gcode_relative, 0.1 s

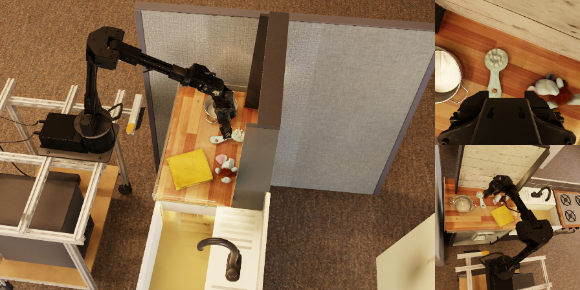R 346 34 90, 14 5 -99, 37 -93 1, 44. Camera 449 -798 1209, -8 57 -82, 99 15 0

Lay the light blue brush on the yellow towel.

G91 G1 X1.6 Y4.3 Z-5.0 A-0.3 B1.1 C-0.5 S43.6
